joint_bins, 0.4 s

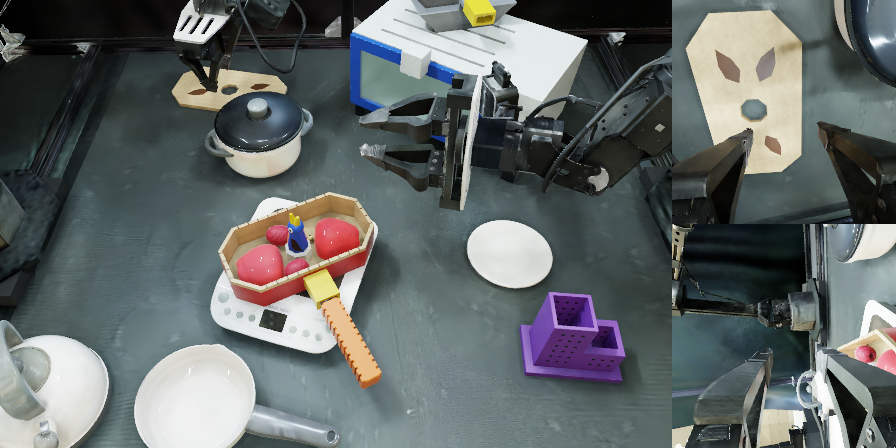R joints 10 8 54 34 -63 77, 19 -21 159, 32 94 -8, -6 -7 -100, 33. L joints 44 15 15 0 58 56, 275 194 55, 0 0 -100, -98 22 0, 49. Camera -425 2 559, 63 2 -77, 1 -100 -2

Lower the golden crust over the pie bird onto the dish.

128 128 128 128 128 128 127 128 135 133 128 117 128 201
